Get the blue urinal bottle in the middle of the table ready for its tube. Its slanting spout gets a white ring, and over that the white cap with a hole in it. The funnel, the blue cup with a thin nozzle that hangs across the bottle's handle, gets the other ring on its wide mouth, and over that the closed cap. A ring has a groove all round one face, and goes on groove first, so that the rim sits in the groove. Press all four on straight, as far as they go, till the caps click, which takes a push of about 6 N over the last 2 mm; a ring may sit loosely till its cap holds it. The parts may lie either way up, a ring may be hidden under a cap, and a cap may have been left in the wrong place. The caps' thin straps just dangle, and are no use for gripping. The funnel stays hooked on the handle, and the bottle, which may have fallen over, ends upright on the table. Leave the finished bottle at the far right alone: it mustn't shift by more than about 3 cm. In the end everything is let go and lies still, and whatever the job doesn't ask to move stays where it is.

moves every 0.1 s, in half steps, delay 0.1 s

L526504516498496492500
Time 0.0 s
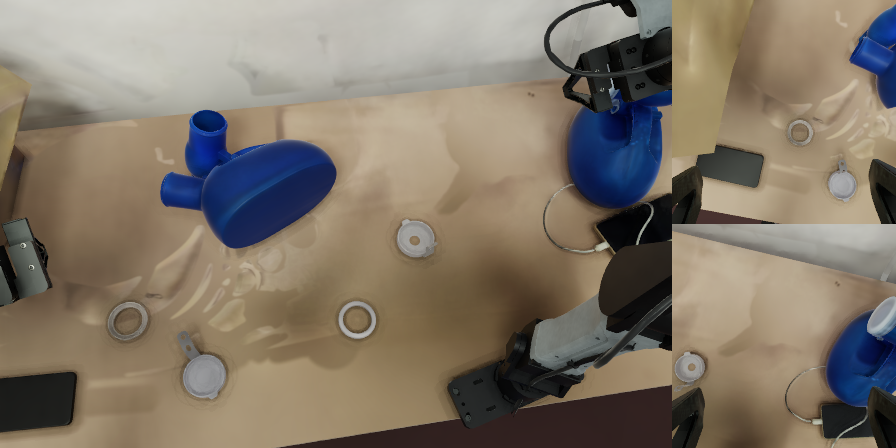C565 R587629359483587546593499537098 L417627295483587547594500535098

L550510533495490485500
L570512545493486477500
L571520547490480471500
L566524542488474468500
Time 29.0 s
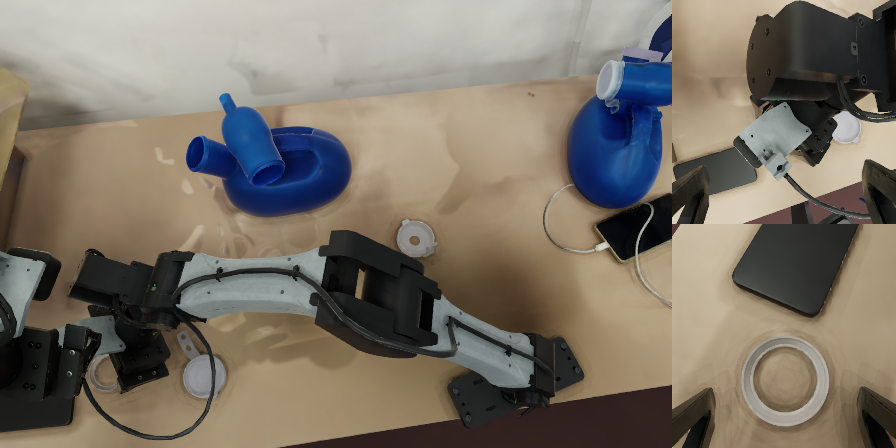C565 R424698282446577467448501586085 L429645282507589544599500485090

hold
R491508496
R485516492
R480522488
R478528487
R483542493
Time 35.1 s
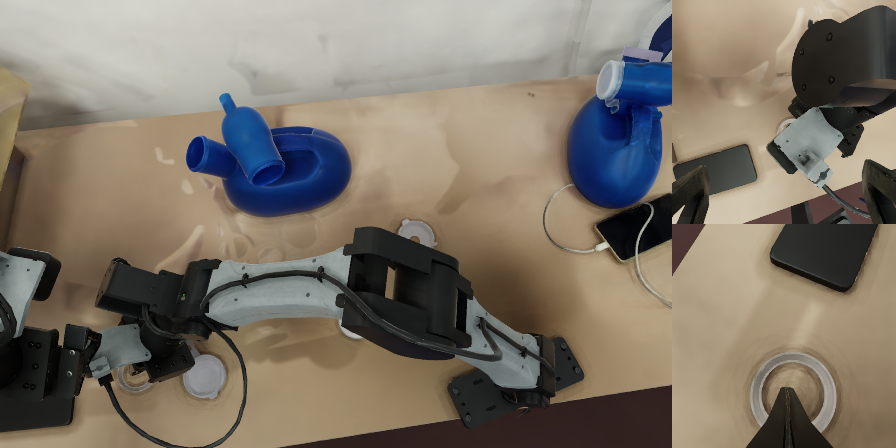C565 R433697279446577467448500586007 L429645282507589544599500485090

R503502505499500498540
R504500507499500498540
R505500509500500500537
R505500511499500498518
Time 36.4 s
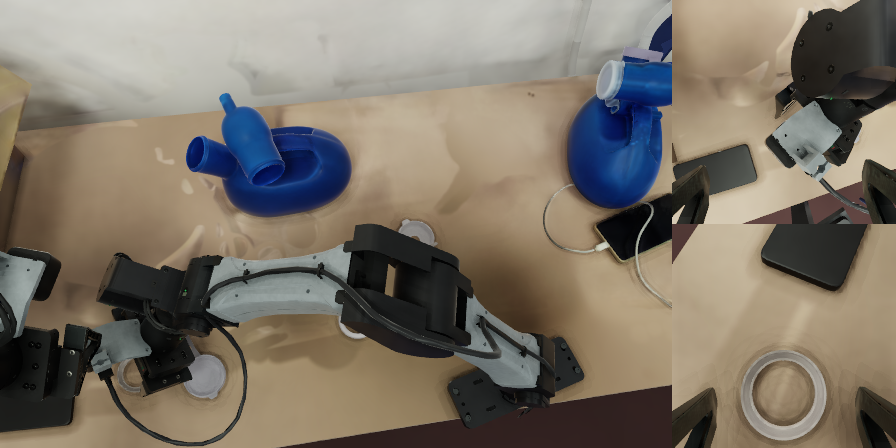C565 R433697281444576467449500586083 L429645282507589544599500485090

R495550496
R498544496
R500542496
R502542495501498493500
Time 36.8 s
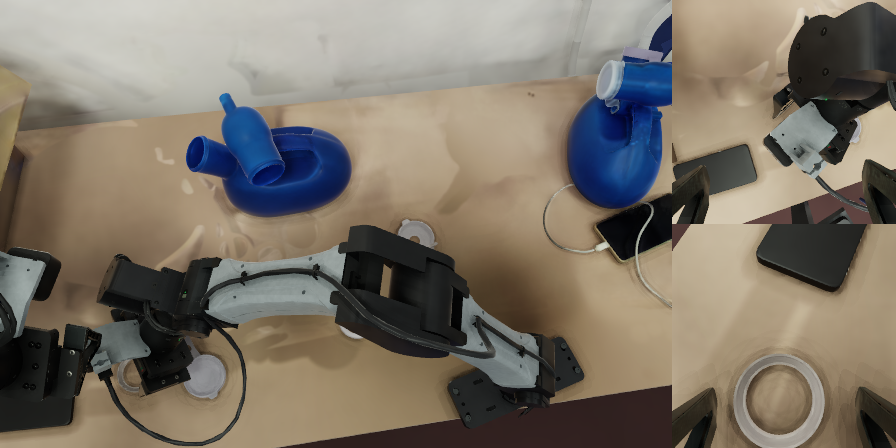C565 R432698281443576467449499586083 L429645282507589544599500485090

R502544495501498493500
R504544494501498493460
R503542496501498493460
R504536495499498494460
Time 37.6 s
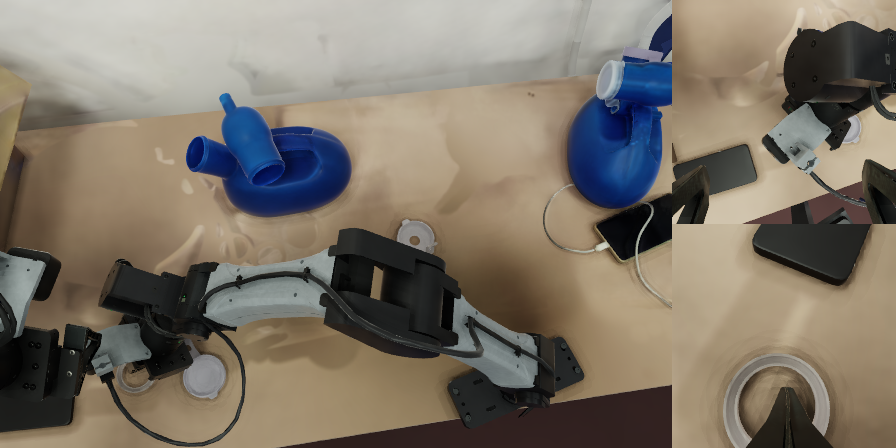C565 R431702281444576467449499586000 L429645282507589544599500485090

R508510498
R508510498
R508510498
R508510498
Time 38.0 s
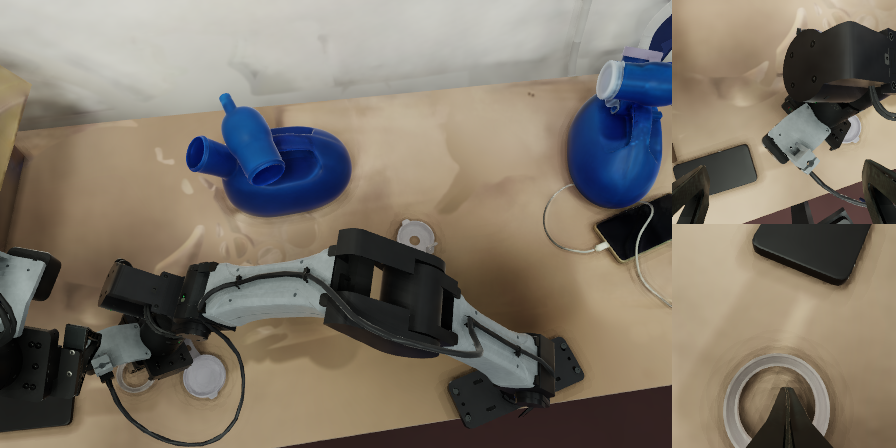C565 R431702281444576467449499586000 L429645282507589544599500485090

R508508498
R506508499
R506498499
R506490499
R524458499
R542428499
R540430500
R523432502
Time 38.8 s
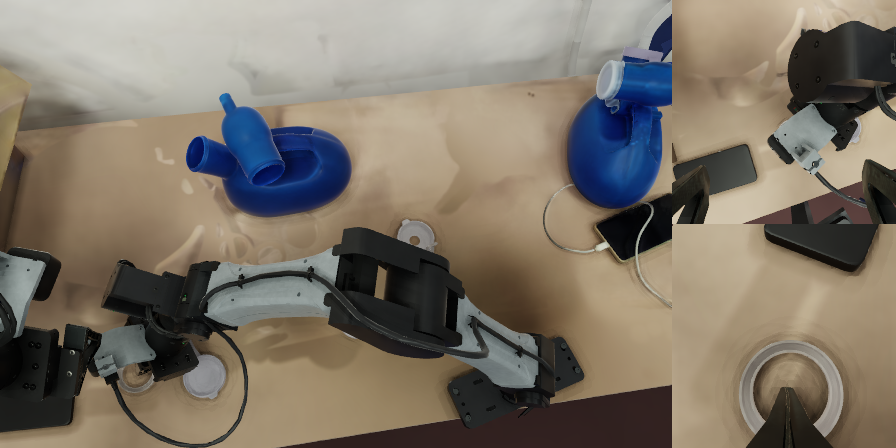C565 R436702280449579466449504586000 L429645282507589544599500485090

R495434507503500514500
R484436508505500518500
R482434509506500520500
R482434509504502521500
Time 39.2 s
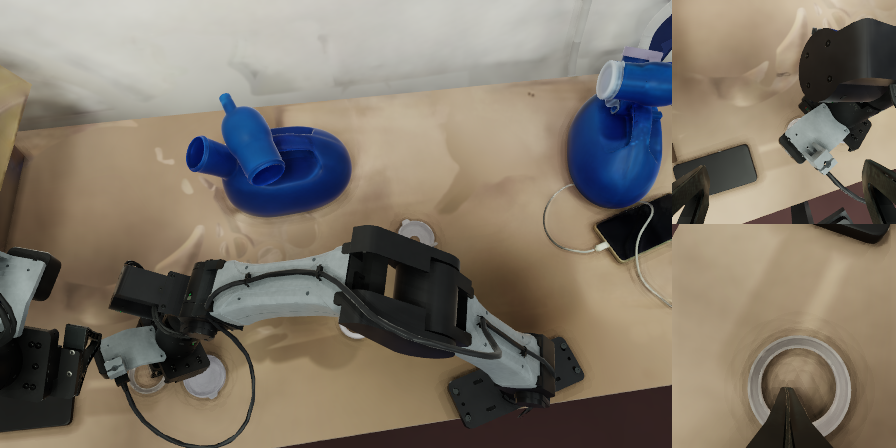C565 R439702279453581465449507586000 L429645282507589544599500485090

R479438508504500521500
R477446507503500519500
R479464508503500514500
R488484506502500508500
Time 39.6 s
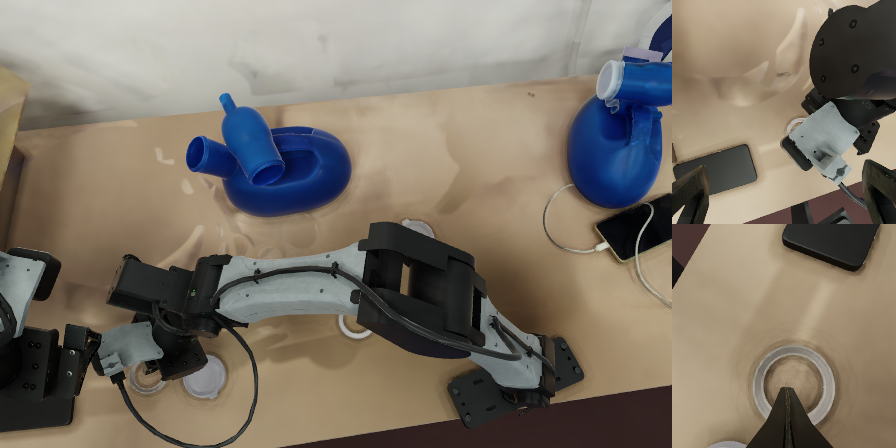C565 R438695279448579466449503586000 L429645282507589544599500485090

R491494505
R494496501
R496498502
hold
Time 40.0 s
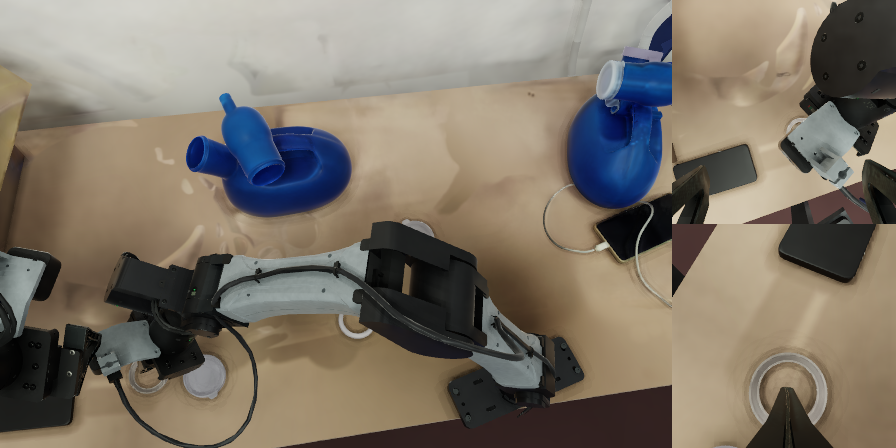C565 R437694279446577467448501586000 L429645282507589544599500485090

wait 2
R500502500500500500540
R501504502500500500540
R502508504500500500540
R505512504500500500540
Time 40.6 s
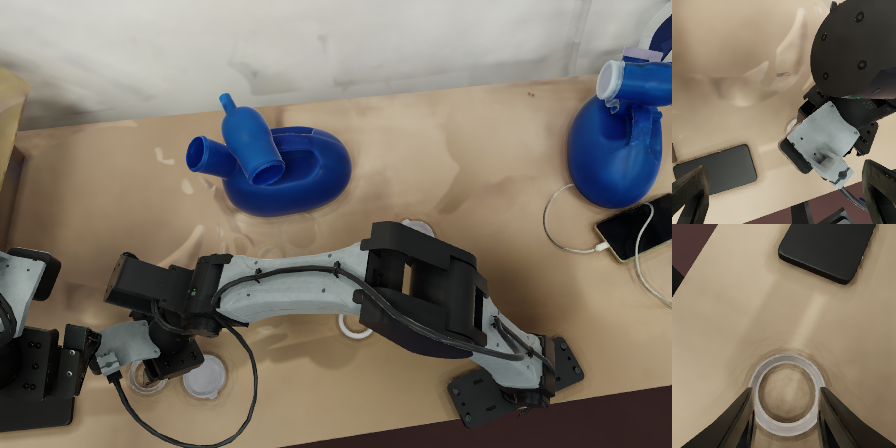C565 R437694280446577467448500586042 L429645282507589544599500485090

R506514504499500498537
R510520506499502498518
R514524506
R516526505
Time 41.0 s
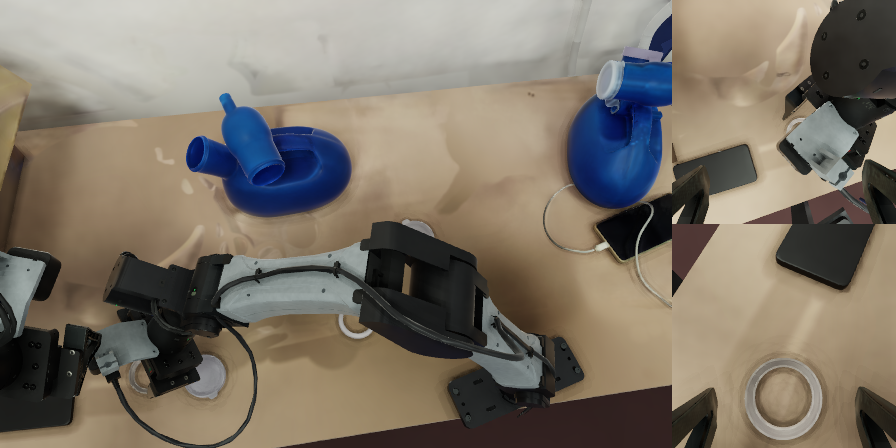C565 R436694280445576467448499585083 L429645282507589544599500485090

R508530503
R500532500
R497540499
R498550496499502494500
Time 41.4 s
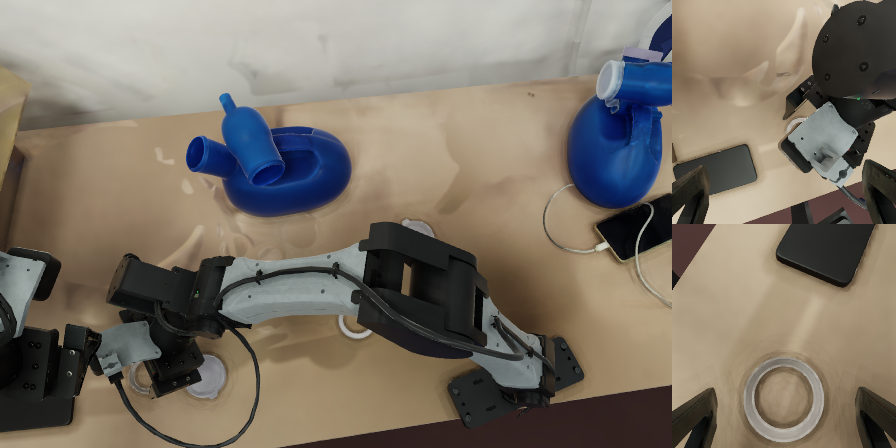C565 R436694280444576467448498585083 L429645282507589544599500485090

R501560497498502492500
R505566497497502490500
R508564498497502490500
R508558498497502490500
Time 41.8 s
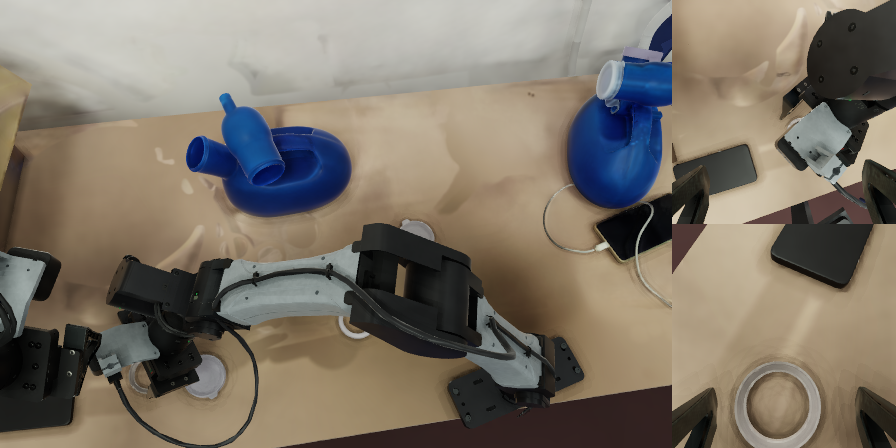C565 R435697280443575467448497585083 L429645282507589544599500485090

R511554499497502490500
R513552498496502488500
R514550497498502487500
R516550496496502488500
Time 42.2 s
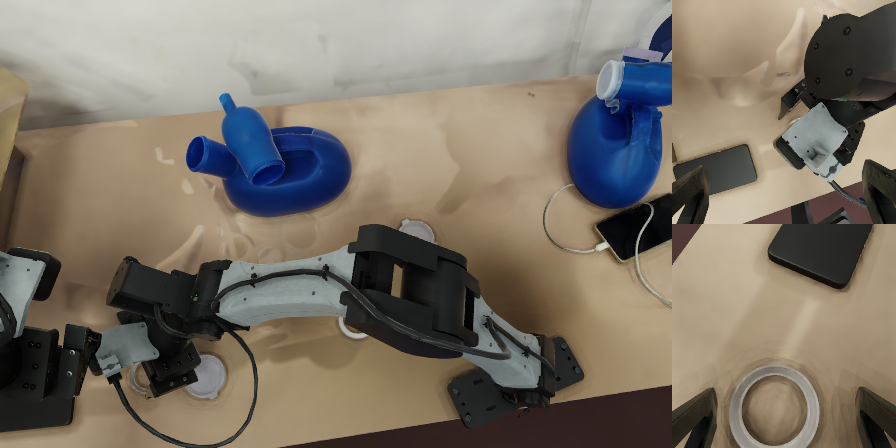C565 R434697280442575468448497585083 L429645282507589544599500485090

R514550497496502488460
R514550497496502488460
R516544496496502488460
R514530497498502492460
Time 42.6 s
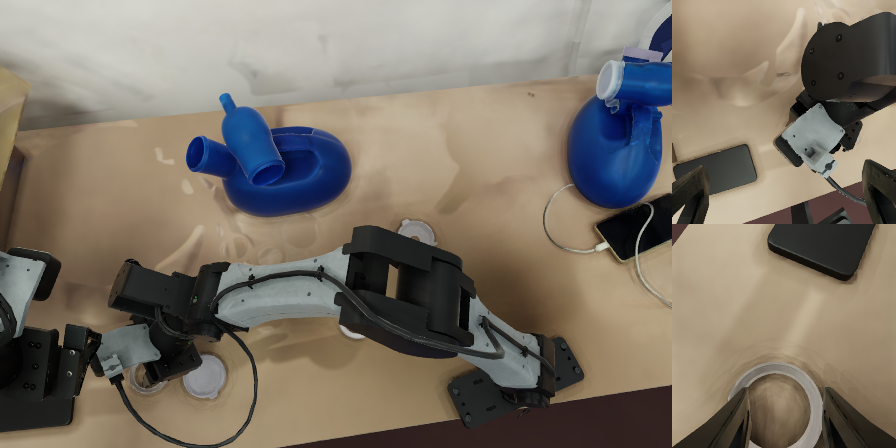C565 R434700280443575467448498585039 L429645282507589544599500485090

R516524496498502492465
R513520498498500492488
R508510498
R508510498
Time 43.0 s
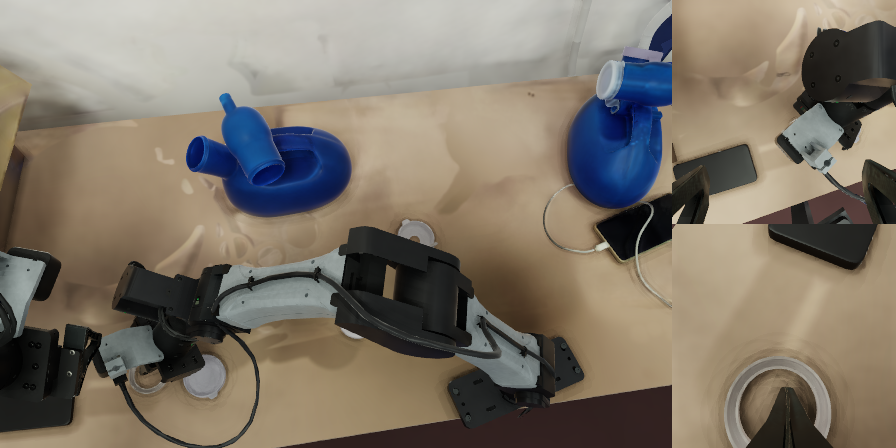C565 R435702280444576467449499586000 L429645282507589544599500485090

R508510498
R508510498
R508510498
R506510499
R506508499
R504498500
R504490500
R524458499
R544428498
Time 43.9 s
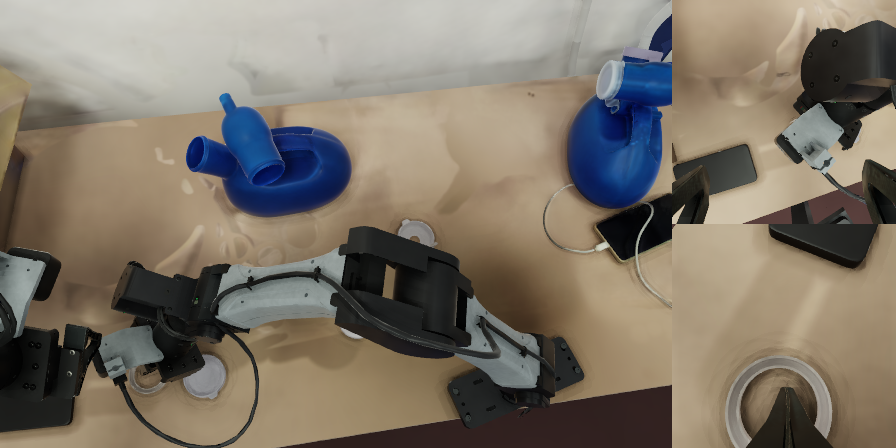C565 R435702280445576467449500586000 L429645282507589544599500485090

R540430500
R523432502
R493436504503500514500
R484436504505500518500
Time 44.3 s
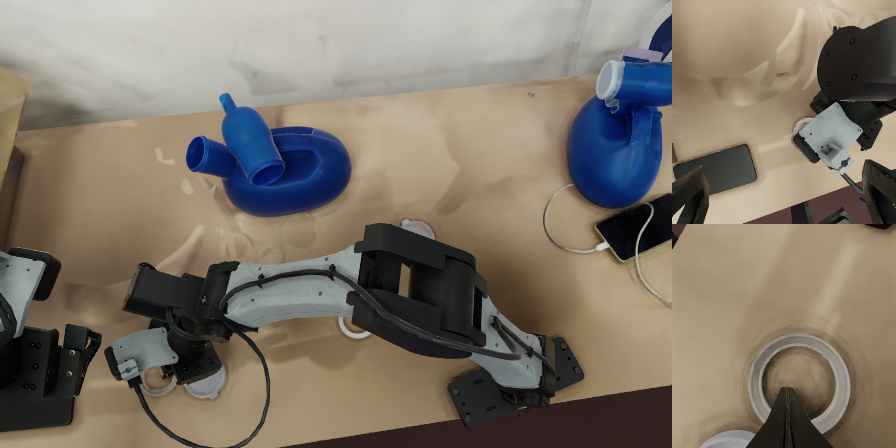C565 R443702279452581466449506586000 L429645282507589544599500485090

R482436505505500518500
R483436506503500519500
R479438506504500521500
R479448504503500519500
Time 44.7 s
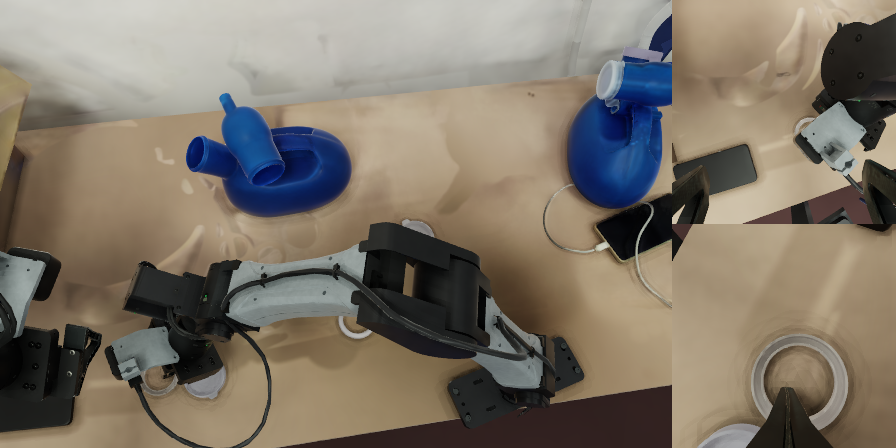C565 R444699279451580466449505586000 L429645282507589544599500485090

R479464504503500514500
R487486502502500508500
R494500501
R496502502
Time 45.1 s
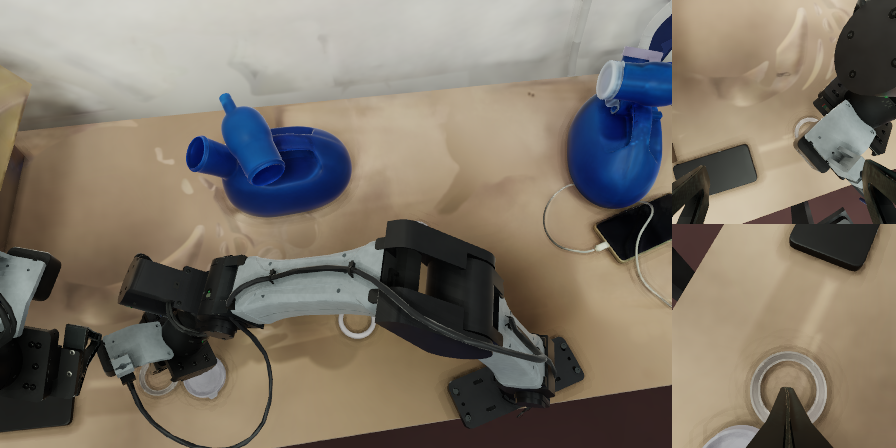C565 R441693279446577467449501586000 L429645282507589544599500485090

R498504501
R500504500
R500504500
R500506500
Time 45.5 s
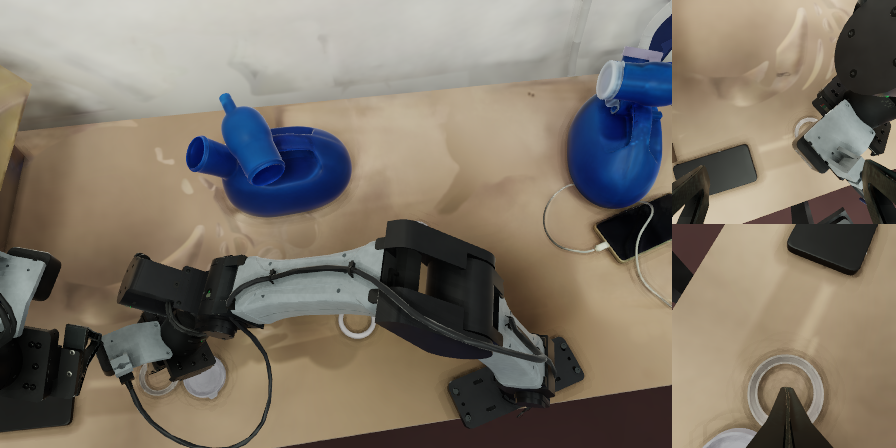C565 R441693279445577467449500586000 L429645282507589544599500485090

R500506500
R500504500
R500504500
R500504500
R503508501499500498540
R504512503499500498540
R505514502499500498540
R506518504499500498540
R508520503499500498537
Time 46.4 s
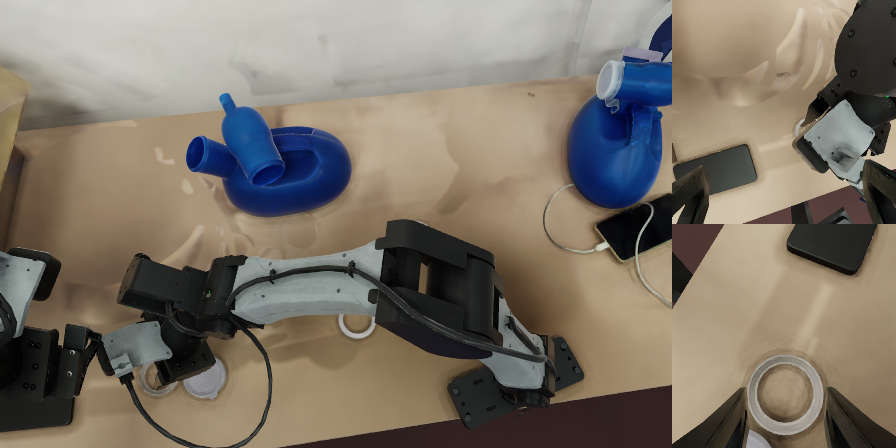C565 R441693279445577467449500586056 L429645282507589544599500485090

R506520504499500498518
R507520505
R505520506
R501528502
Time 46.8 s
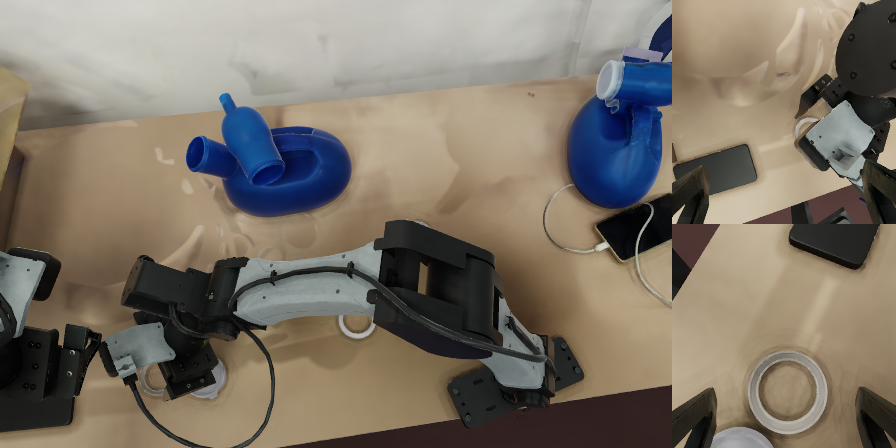C565 R442695279445577467449500586083 L429645282507589544599500485090

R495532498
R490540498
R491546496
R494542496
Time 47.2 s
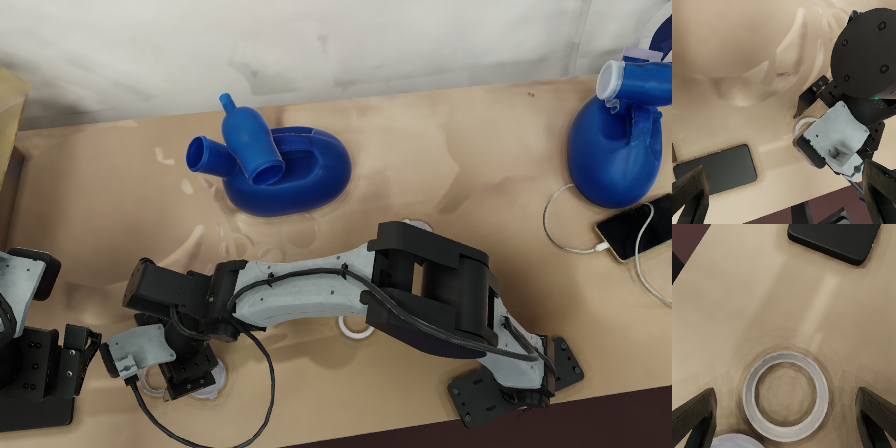C565 R441698279445577467449500586083 L429645282507589544599500485090

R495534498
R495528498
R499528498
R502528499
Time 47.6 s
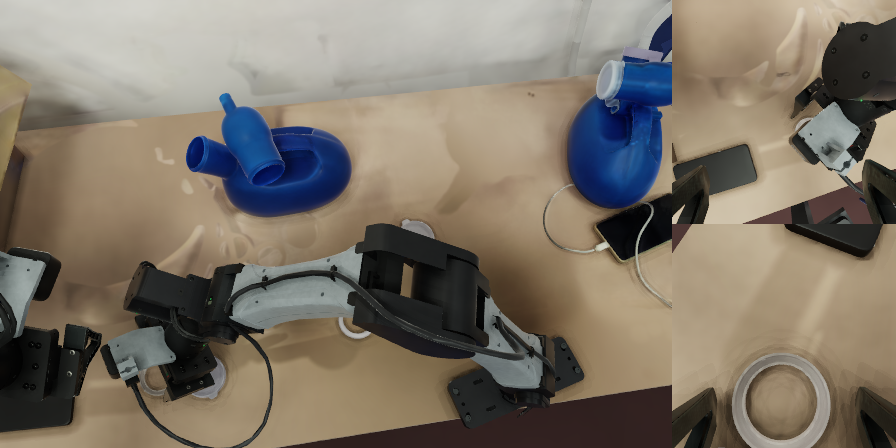C565 R440701279445577467449499586083 L429645282507589544599500485090

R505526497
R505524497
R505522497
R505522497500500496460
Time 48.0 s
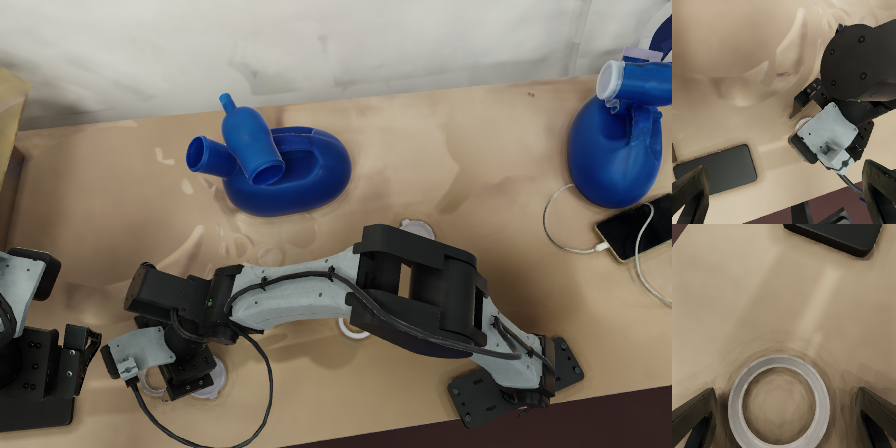C565 R439701279444576467449499586083 L429645282507589544599500485090

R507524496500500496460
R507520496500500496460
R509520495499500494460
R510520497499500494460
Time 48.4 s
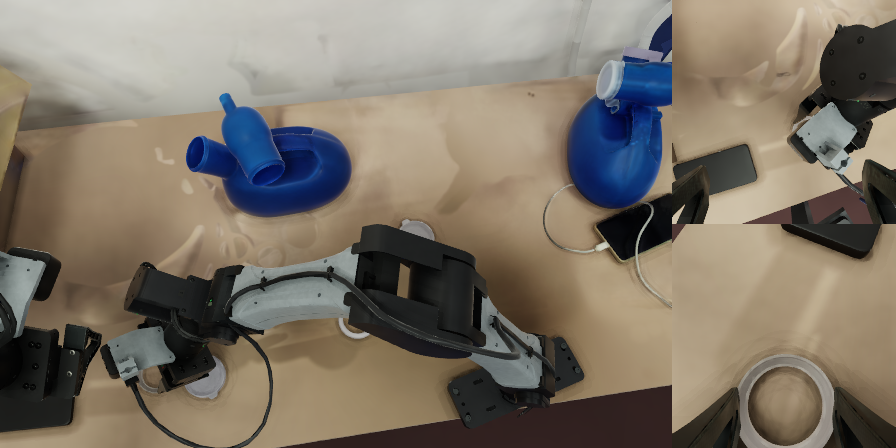C565 R439701280443576468449499586056 L429645282507589544599500485090

R510520497499500494460
R510520497499500494490
R510518497499500494490
R510518497499500494490
R510518497499500494490
R510508497499500494490
R510500497499500494490
R510464497499500494490
R510428497499500494490
R508428498
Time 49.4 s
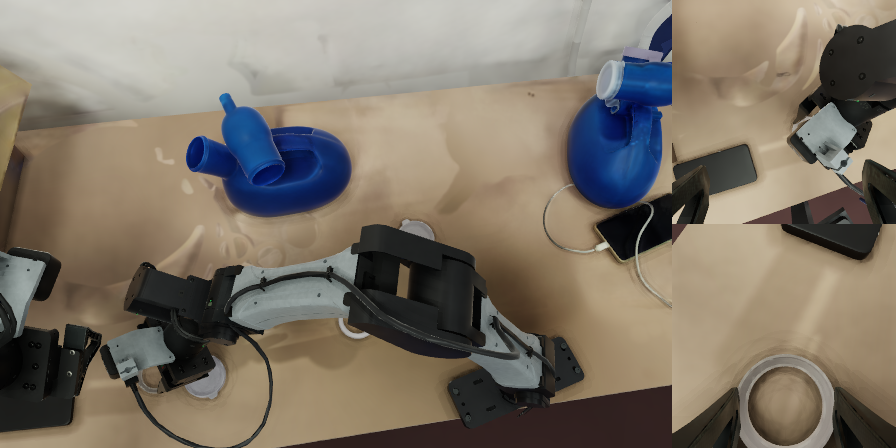C565 R439701279444576467449499586056 L429645282507589544599500485090

R504432498
R498434501
R494434501502500508490
R491434500500500509490
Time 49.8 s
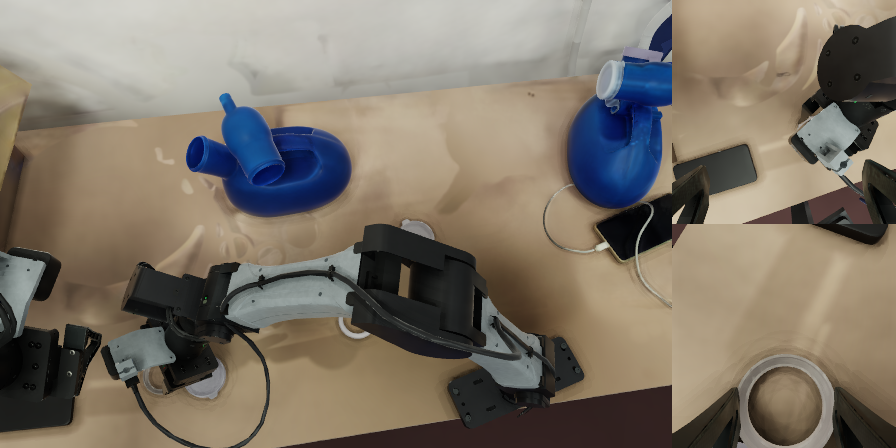C565 R441701279449579467449503586056 L429645282507589544599500485090

R489432501501500511490
R487436502501500511490
R477438503501500515490
R477452503501500515490
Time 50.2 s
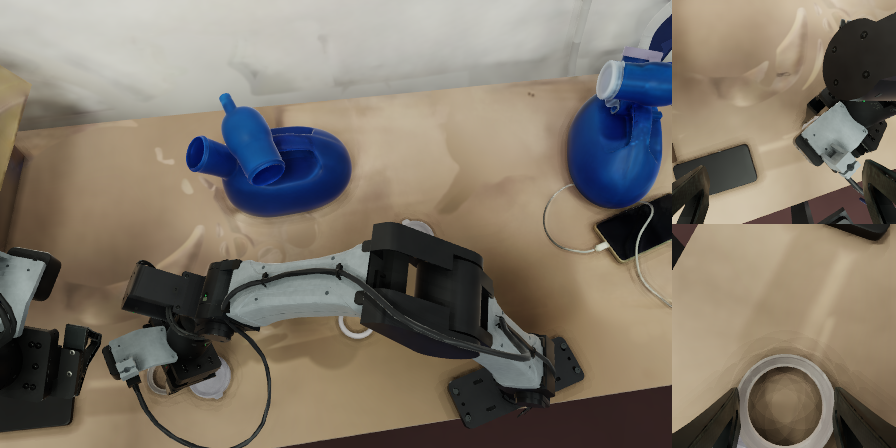C565 R443698279450580467449504586056 L429645282507589544599500485090

R483476502501500511490
R493496499
R496504500
R496506500
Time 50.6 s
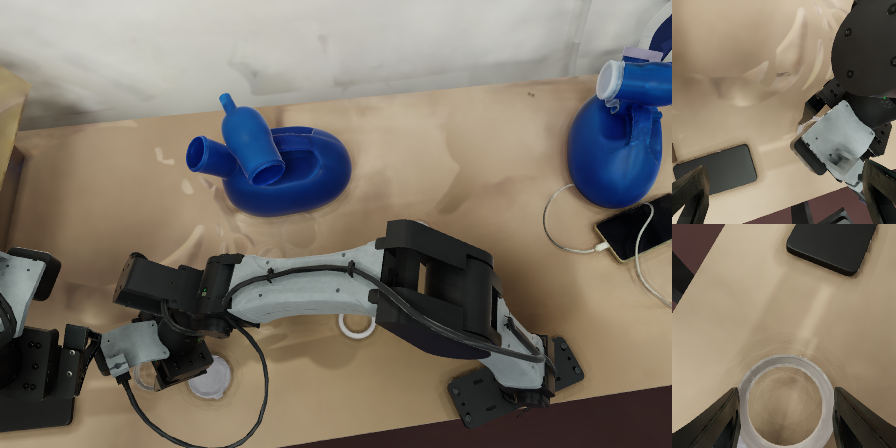C565 R440692279446578467449500586056 L429645282507589544599500485090

R498506501
R500508500
R502508499
R504510498
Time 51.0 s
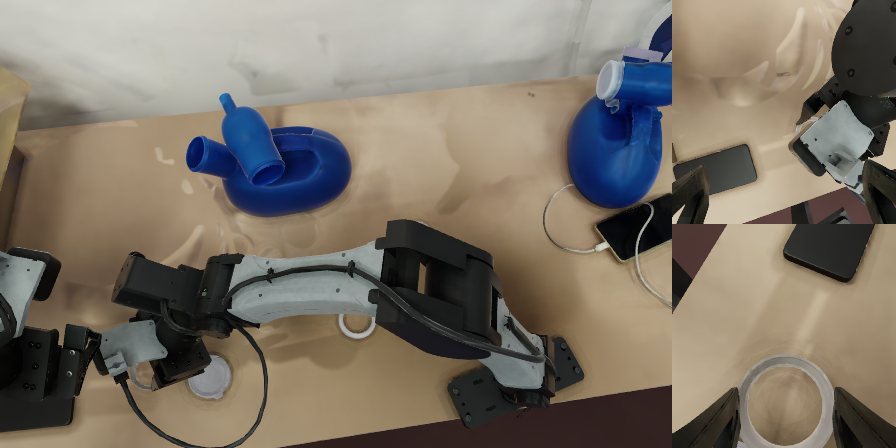C565 R440692279445577468449499586056 L429645282507589544599500485090

R504510498
R504510500
R506510499
R522490507488508504490
R539470514478518514490
R548442520471526522490 L516498505514510497500
R534402532468530534490 L534496510528520497500
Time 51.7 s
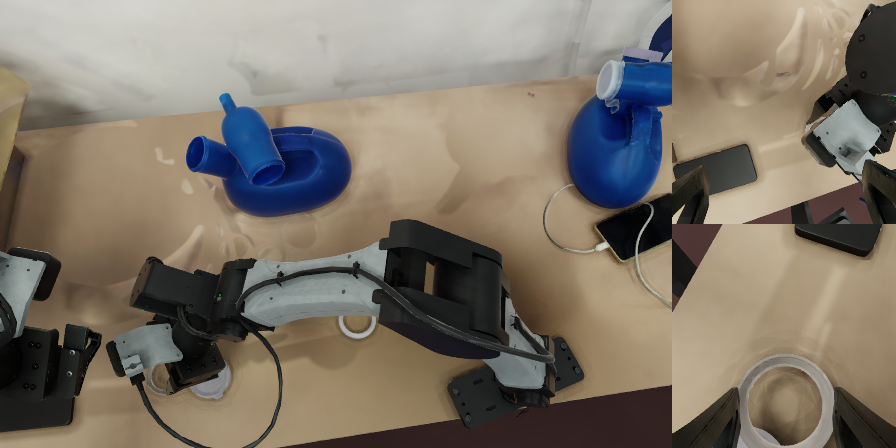C565 R446695278445576465452506588056 L429645282507589544599500485090

R518382536466532544490 L549490518541528497500
R519386533465532542490 L558478526550532497500
R526398529464530539490 L558472535554534495500
R528402528464530539490 L558472540554534495500
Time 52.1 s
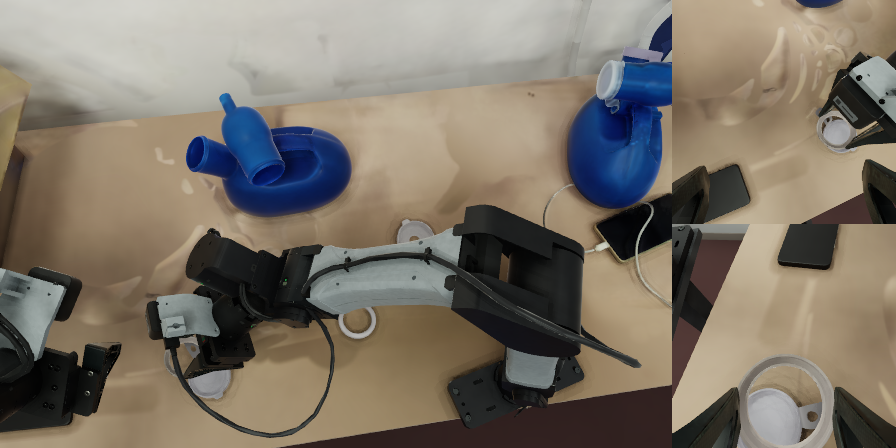C565 R454684283429562465466514593056 L435647281514582556597501474090

R529400530464530539490 L559470542556536496500
R530398532466532540490 L563466540558536495500
R531396534466532540490 L562462538559536497500
R533396535466532540490 L562458538561536496500
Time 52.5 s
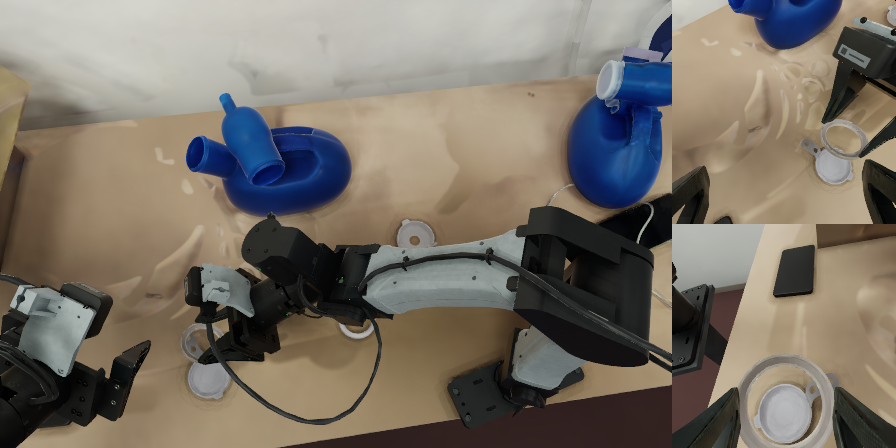C565 R462674286417545468479527594056 L443648284526568569591506460090

R536398536466532540490 L562454538561536496500
R537400537465532538490 L564454537563536495500
R539400536465532538490 L565448534563536495500
R541400540467534537490 L566446532564538494500
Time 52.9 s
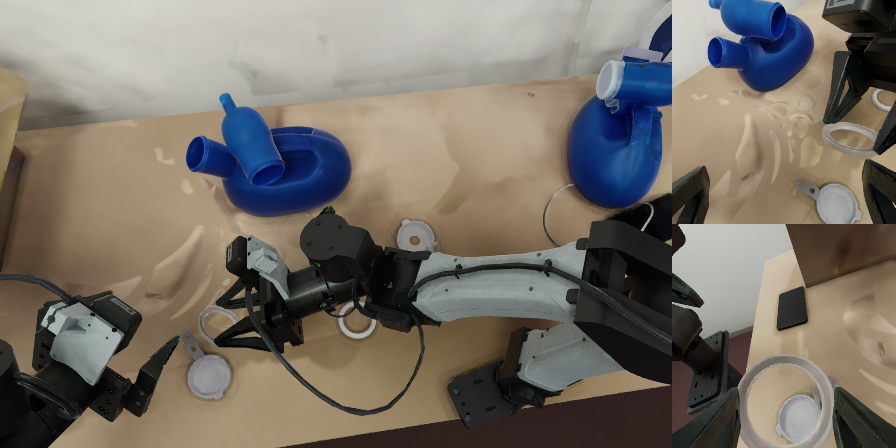C565 R469663290407528476489541591056 L451648287539551576584515448090

R543402541467536537490 L565442530566538493500
R545404544467536537490 L567440526566538493500
R547408548466538535490 L567438522568538492500
R548410550466538535490 L568434519569538494500
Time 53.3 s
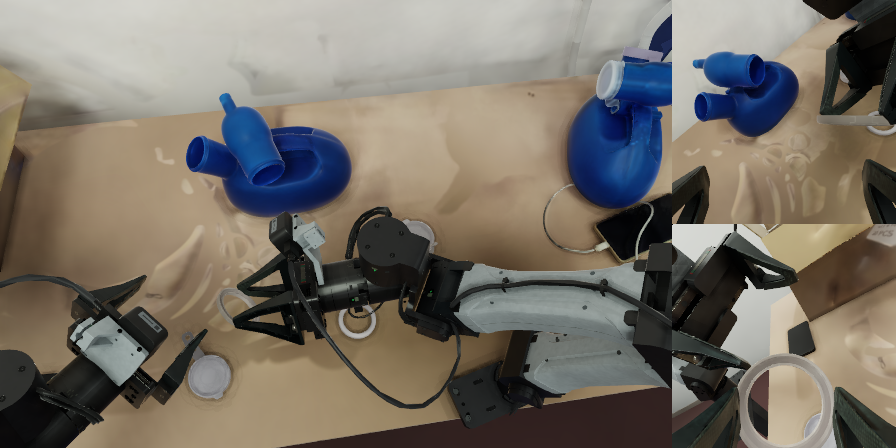C565 R476652293402510486494555583056 L460647291553532578575525439090

R549414547465538533490 L564438519566536493500
R546422546469536532490 L561436514564534494500
R537438542474532524490 L548436507557528493500
R524460537483524515490 L546436501557528493500
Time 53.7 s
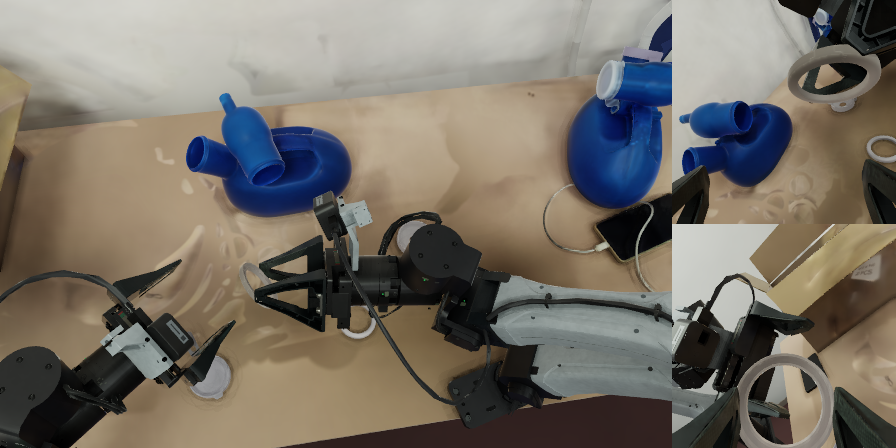C565 R483641297400495500497567574056 L468647294566516574565536434090

R513476529489518510490 L543434501557526493500
R506490524494514505490 L542444499551524494500
R506492521497512504490 L532450493542518494500
R505490518500510504490 L527448491540516495500
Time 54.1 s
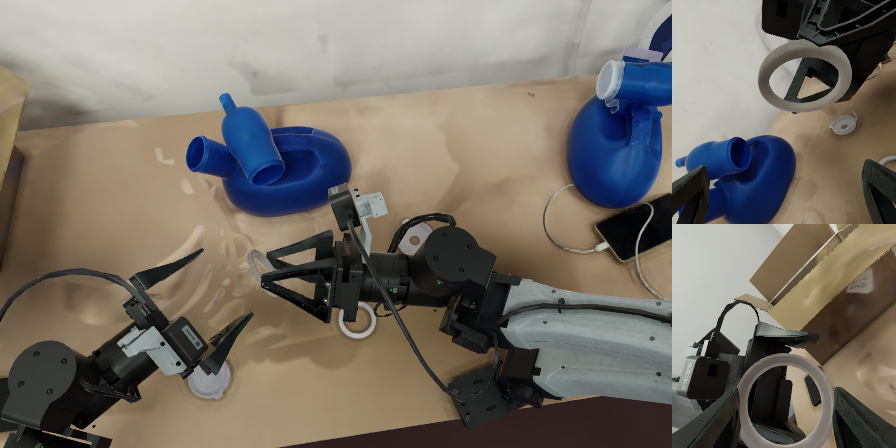C565 R485638299400492505498571570056 L474645296574503568559546434090

R504490516502508504490 L523454493536516495500
R505490513502508504490 L524466494532516497500
R503492510502506504490 L526470494529516496500
R503492505 L525468492531514495500
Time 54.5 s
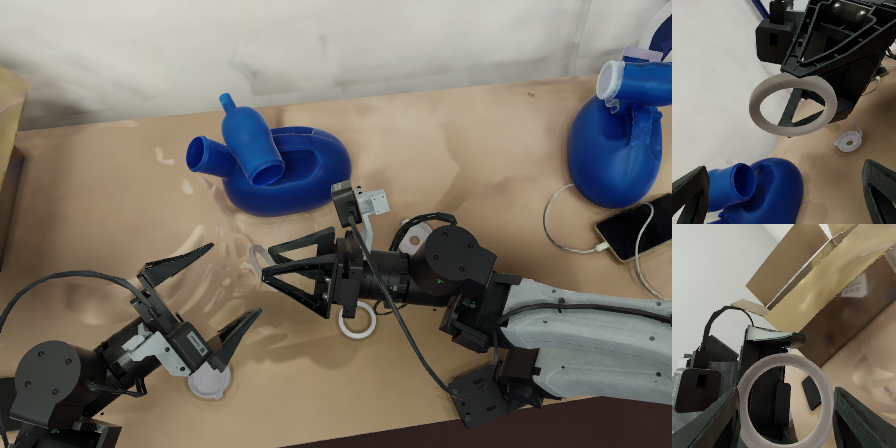C565 R485638300401491509500572570056 L476643297578495563556552436090

R501494502 L523468493529514496500
L516468492525510496500
L511470490519506497500
L508470489517504498500
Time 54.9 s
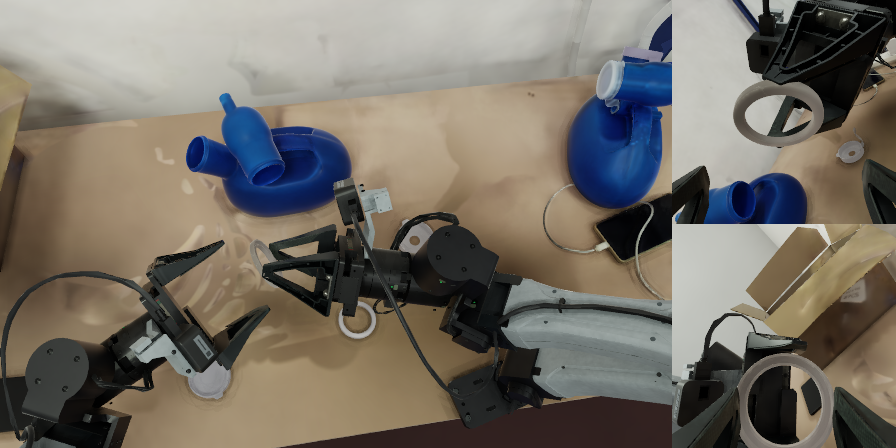C565 R485637301401490510500571570056 L479642297581489558553556437090

L507476492513502498500
L505478493511502499500
L505480493511502499500
L504482495509502500500
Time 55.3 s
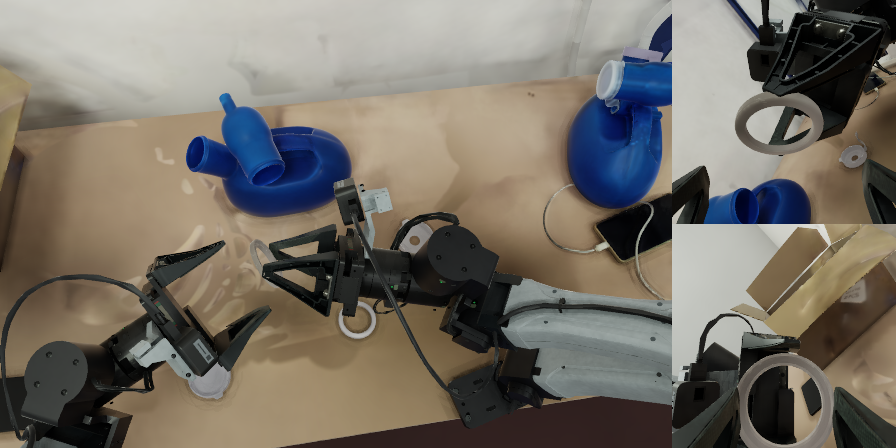C565 R486637301401490510500571570056 L479641296581488557553558438090

L503484496508502498500
L501488497
L500490500
L501496502
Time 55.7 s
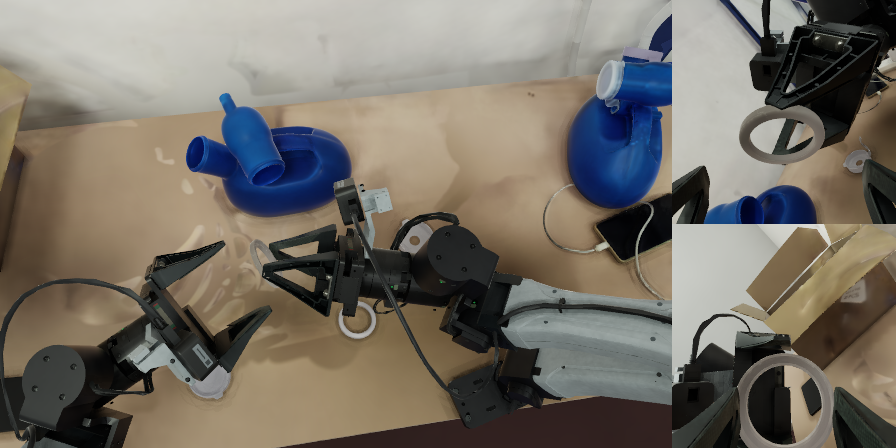C565 R486637301401490510500571570056 L480639296582485556552560440090

hold
hold
hold
hold
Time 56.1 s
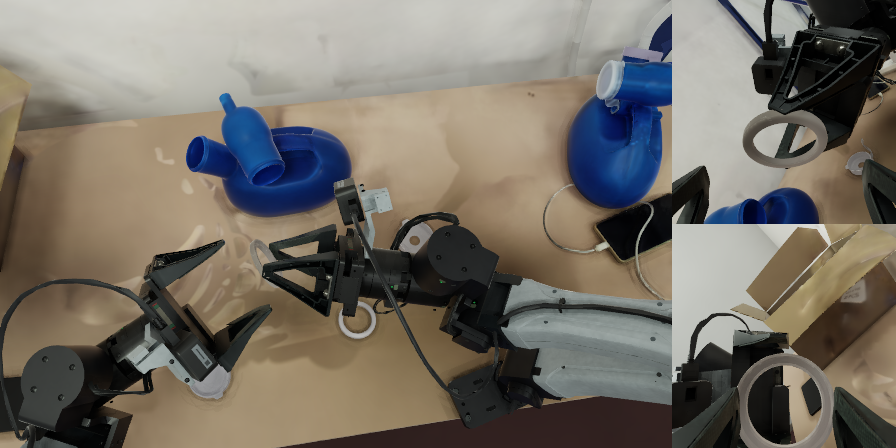C565 R486637301401490510500571570056 L480638296582484556552561440090

hold
L506500504
L514498506
L521498510
L519504515
L511510517495494503500
L507510519495494503500
